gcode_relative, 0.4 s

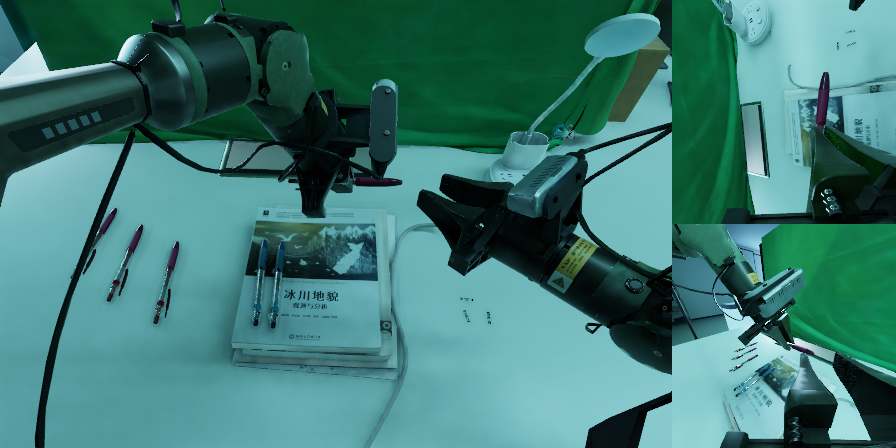R 342 -69 212, 71 70 -6, 70 -71 -5, 35. L 395 37 181, 38 -35 -86, -90 7 -42, 8. Camera 5 53 518, 68 -2 -73, 2 -100 4

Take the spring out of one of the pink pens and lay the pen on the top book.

T1 G91 G1 X-1.4 Y-2.3 Z-6.7 A-2.6 B1.9 C1.3 S36.3
T2 G91 G1 X-8.9 Y9.3 Z-14.5 A-1.2 B5.1 C15.9 S0.0
